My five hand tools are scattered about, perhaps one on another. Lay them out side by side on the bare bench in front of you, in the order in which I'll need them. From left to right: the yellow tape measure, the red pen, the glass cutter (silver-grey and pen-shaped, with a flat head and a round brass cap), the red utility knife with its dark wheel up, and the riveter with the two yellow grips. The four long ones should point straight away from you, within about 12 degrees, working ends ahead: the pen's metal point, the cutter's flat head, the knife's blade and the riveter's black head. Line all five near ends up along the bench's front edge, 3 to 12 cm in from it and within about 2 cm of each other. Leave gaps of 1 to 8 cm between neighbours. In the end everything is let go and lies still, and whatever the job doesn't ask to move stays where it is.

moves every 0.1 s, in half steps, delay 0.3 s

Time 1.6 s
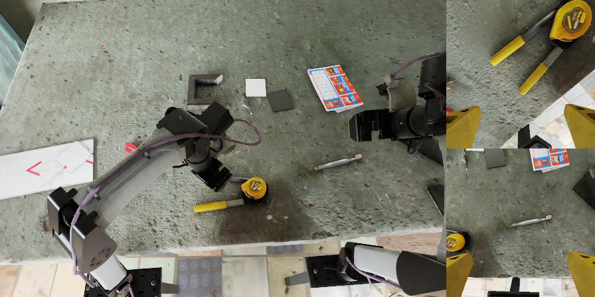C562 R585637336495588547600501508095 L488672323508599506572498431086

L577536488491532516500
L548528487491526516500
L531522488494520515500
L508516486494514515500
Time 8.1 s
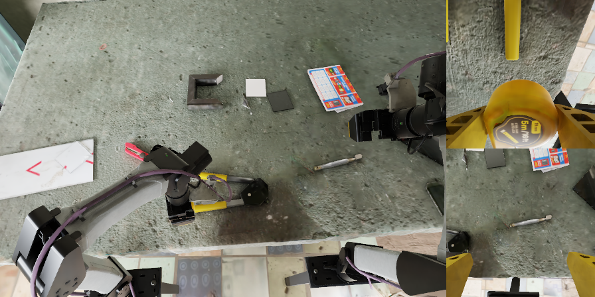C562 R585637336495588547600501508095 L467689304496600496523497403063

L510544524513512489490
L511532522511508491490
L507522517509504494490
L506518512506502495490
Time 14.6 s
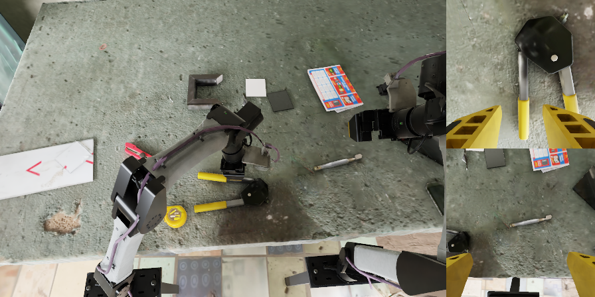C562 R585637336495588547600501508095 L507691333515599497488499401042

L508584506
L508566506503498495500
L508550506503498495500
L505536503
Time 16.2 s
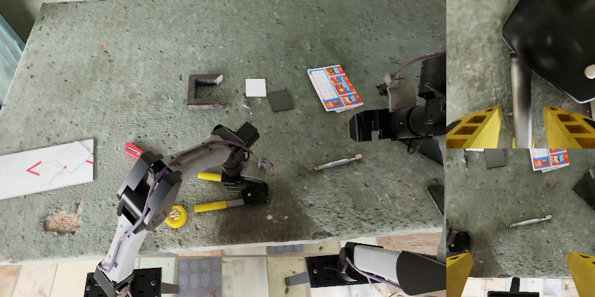C562 R585637336495588547600501508095 L506712333516599497488499401042

hold
L500500500500500500460
L500500500500502500460
L500500500500502500480
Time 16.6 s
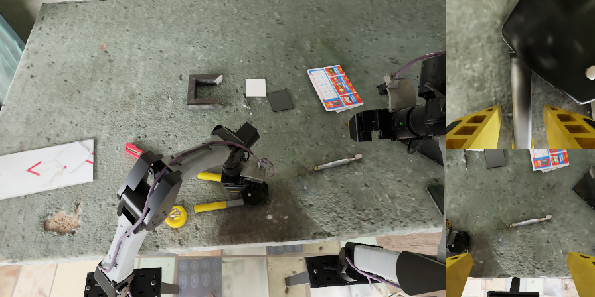C562 R585637336495588547600501508095 L506712333516599497488499401042

L500500500500500500484
L500500500500500500484
L500500500500500500484
L500480500
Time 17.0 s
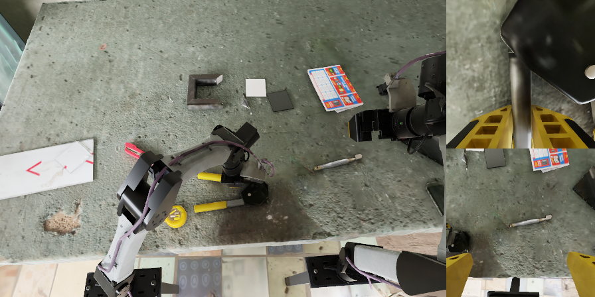C562 R585637336495588547600501508095 L506712333516599497488499401017

L500458500
L503422500500496500490
L506384502503492500490
L518372505504472498490
L525376506506456495490
L529404501505436496490
L530426499505422496490
L534436504507412497490
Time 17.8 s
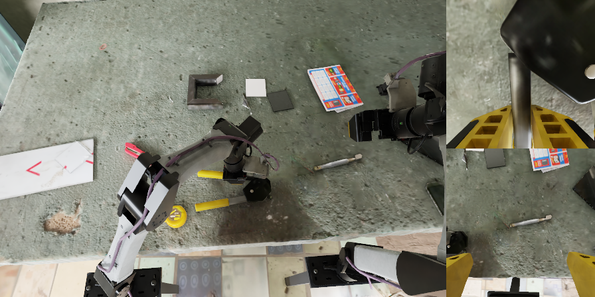C562 R585637336495588547600501508095 L508704333514599496494497400017

L539440511509408494490
L542444517512404494490
L542454520512404494490
L539462521511402495490
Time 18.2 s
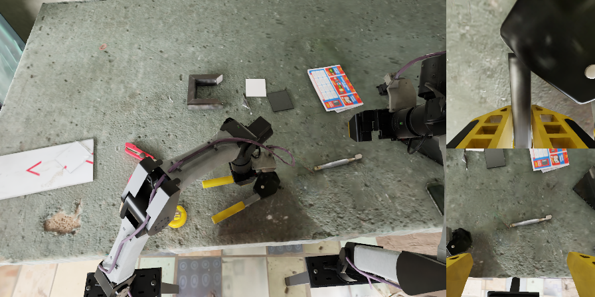C562 R585637336495588547600501508095 L512700330511599500528496404017

L538462519511402495490
L538458519511402495490
L539454521512402494490
L538454519512402494490
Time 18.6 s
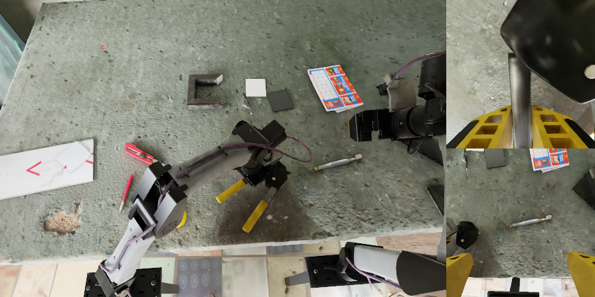C562 R585637336495588547600501508095 L518699330508600506566499425017

L534456517513402495490
L526480516512414496490
L517502514511424498490
L505522513510446500490
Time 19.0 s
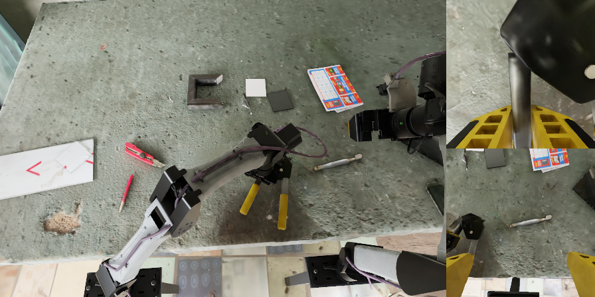C562 R585637336495588547600501508095 L525699331503600509592501461017

L502528518513464499490
L503514524516480494490
L509500529517488493490
L512486531519494491490
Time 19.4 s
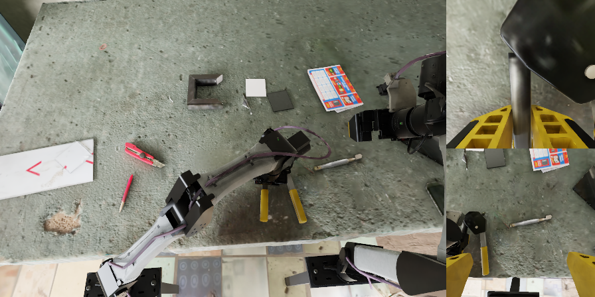C562 R585637336495588547600501508095 L528705330498600509600503491017

L511490530516496492490
L506494529515496493490
L505500528515496493490
L505498528515496496490
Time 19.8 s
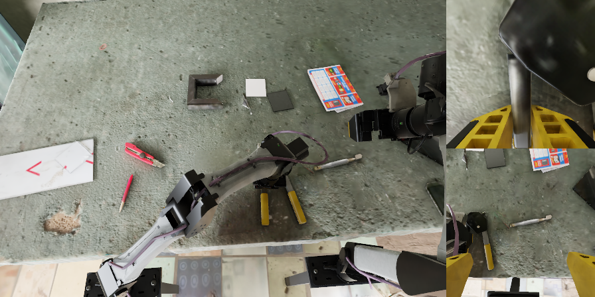C562 R585637336495588547600501508095 L527711329496600509600504498017

L505498528515496496490
L505496528514498498490
L505496528514496498490
L505496528514496498490
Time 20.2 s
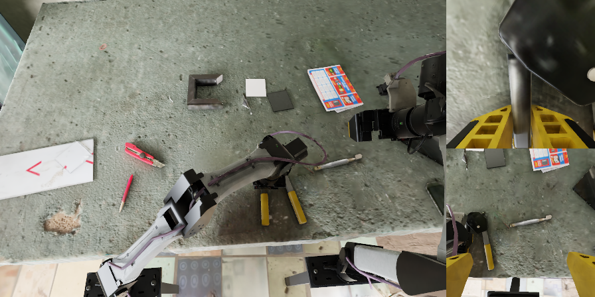C562 R585637336495588547600501508095 L528712329498600509600502498017

L505496528514498498490
L503496527513498499490
L500494524513498499490
L499494519512498501490
L497494515509498501490
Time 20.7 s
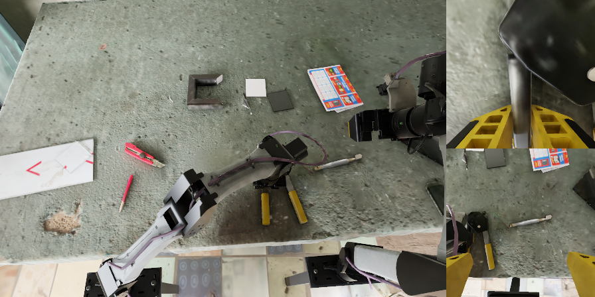C562 R585637336495588547600501508095 L528712330499599510600501498017

L497494515509498501490
L497494515509498501490
L498494513508498503490
L498494513508498503490
L497494510506498502490
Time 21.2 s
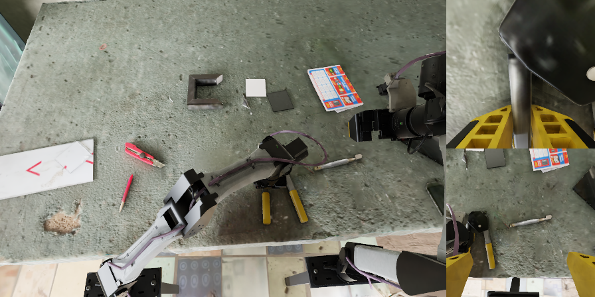C562 R585637336495588547600501508095 L529712330500599512600500498017

L496494509
L495496504
L496496499
L496496499
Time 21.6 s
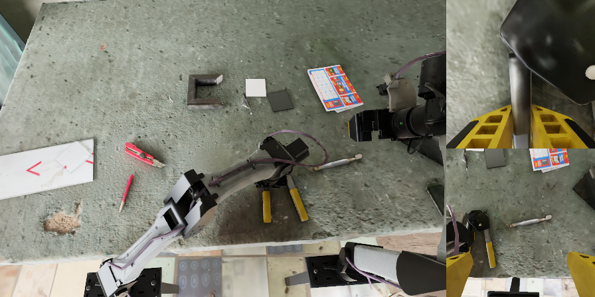C562 R585637336495588547600501508095 L529712332500599515600501498017

L496496499
L497496498
L497496498
L497496498
L498498499
L500498497
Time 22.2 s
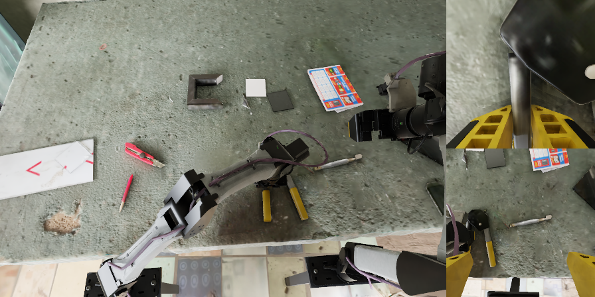C562 R585637336495588547600501508095 L529712332499599516600501499017

hold
L501500496
L502500494
L502500494
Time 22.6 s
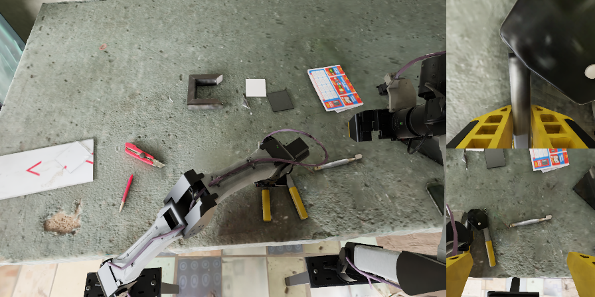C562 R585637336495588547600501508095 L529711333498599517600502500017

L502500494496502499518
L502502494496502499518
L502502494497502498516
L500510486493502500500
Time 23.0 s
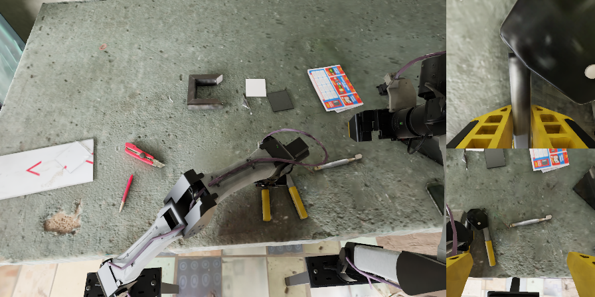C562 R585637336495588547600501508095 L528711333498598517600502500018

L499514480492504501500
L501510481493504500500
L501510481493502500500
L500508486494502501500
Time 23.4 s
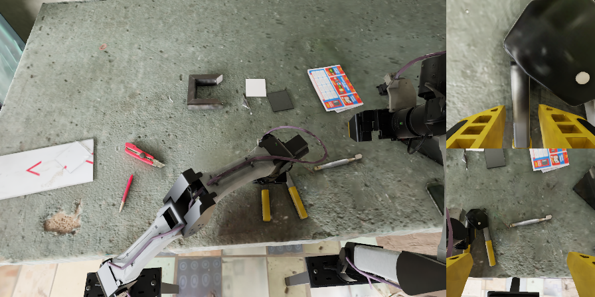C562 R585637336495588547600501508095 L529710335499598519600501501034

L505478493
L504456498
L494424501
L483406500
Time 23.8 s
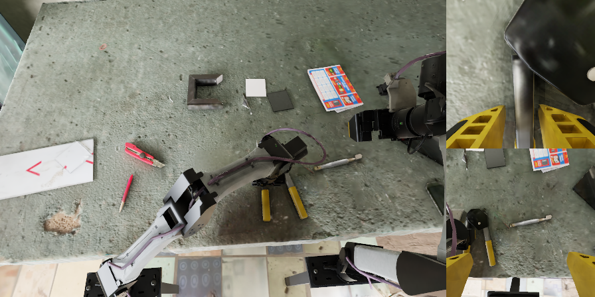C562 R585637336495588547600501508095 L528712333498599516600502500034

L441416497496502502500
L412418496494504501500
L373430503494504498500
L358442517497506493500
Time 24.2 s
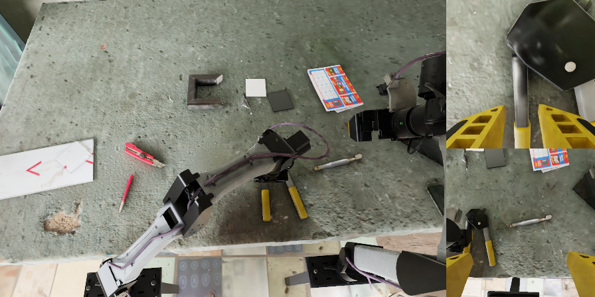C562 R585637336495588547600501508095 L529705333500599516600500500034

L356462520499508492500
L362474522500510490500
L369480520500512490500
L369480520501514491500
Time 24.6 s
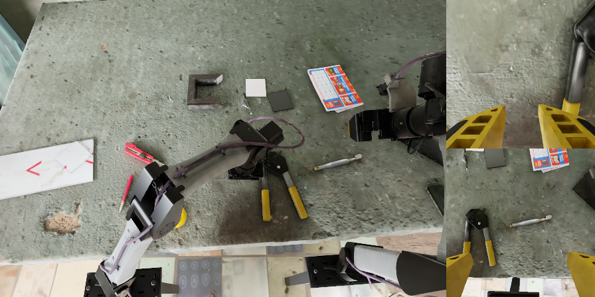C562 R585637336495588547600501508095 L505696331495600509600505499034

L367478519501516491500
L364476516500516493500
L362478515500516493500
L359480513499518494500
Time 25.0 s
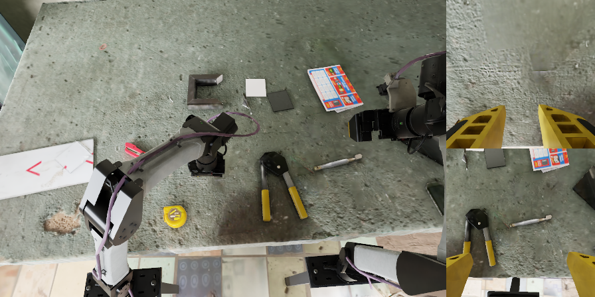C562 R585637336495588547600501508095 L480695332496600504600504498034

L355484510498518496500
L357484509497520498500
L361486507497520498500
L366486503497520498500
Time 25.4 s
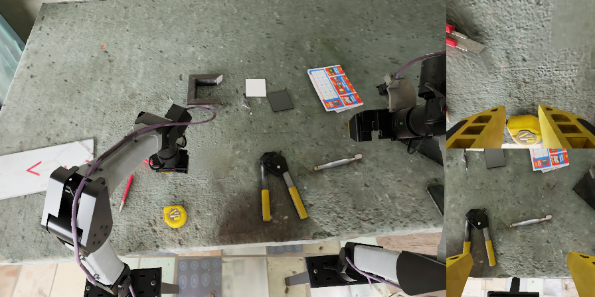C562 R585637336495588547600501508095 L455693335498600501600502496034

L385486497496520499500
L400486496496520499500
L429486496497518498500
L447484502498516499500
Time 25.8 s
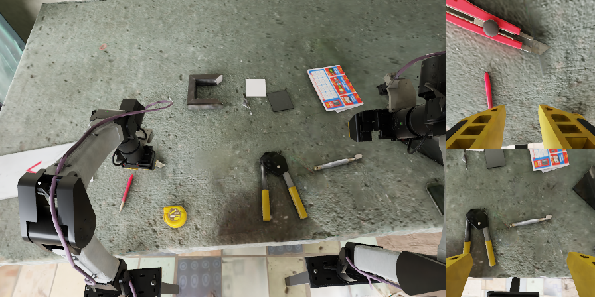C562 R585637336495588547600501508095 L430693337499600499600501493034

L471486506501512498500
L488490506501508498500
L497494505
L499494504
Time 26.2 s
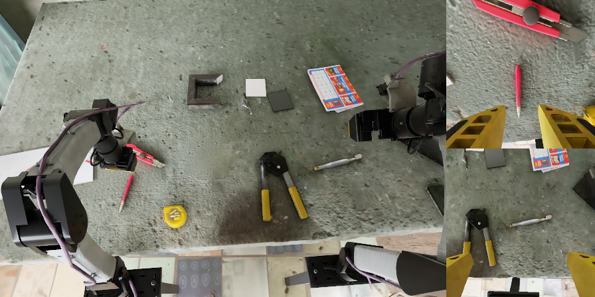C562 R585637336495588547600501508095 L418692336499600497599500488034

L498494506
L500494507
L500496507
hold
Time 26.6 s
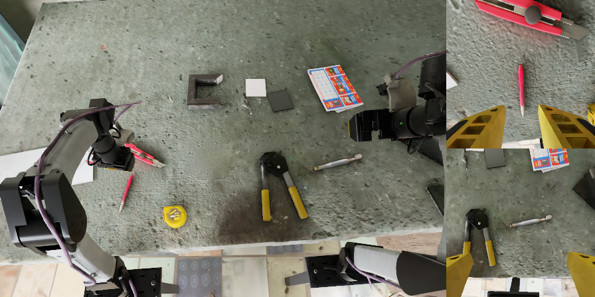C562 R585637336495588547600501508095 L417691336499600497599500485034

hold
hold
hold
hold
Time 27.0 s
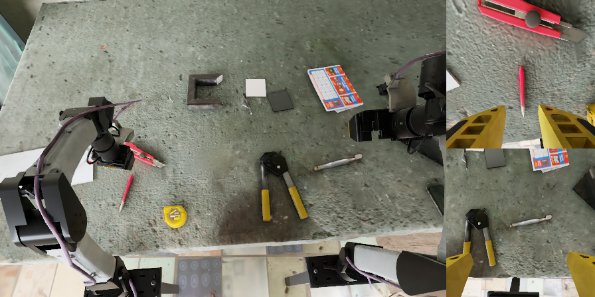C562 R585637336495588547600501508095 L417690337500600497599500485034

hold
L500516497490500503500
L499534492482500505500
L498560486468500507500
L495576479460498508500
L494578481465498507500
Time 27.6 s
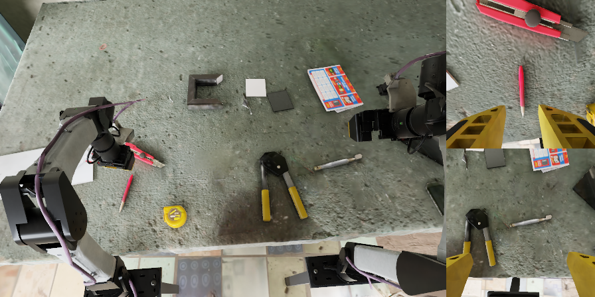C562 R585637336495588547600501508095 L417692337500600495599499485034

L495574482474500509500
L498556486487500508500
L499546492494500508500
L499538492497500508500
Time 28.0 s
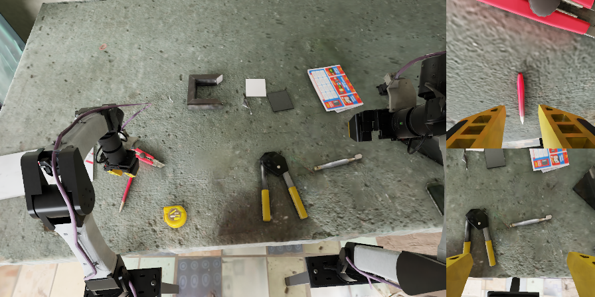C562 R585637336495588547600501508095 L417704335500597477599496486034

L500534490497500508500
L500526490498500506500
L501518488498502506500
L501512488497502505500
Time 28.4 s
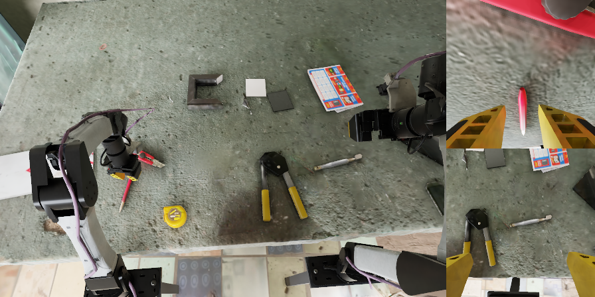C562 R585637336495588547600501508095 L416710335500597474599497486034

L501510488495502507500
L502510487495502507500
L502510487495502507500
L501508488495500504500
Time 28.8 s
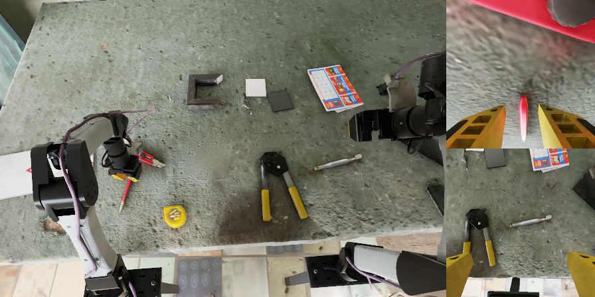C562 R585637336495588547600501508095 L416712335499597475599497486034

L499504492
L498502496
hold
hold
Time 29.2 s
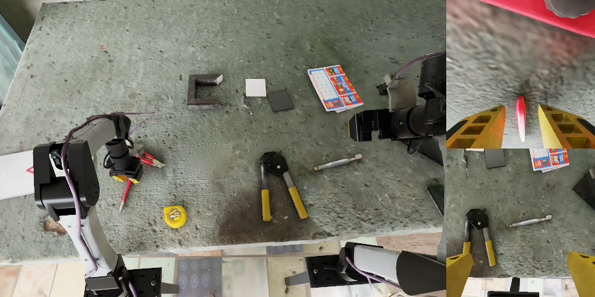C562 R585637336495588547600501508095 L417713334497596474599499485034

hold
L500500497500500500466
L500500497500500500466
L500500497500500500486
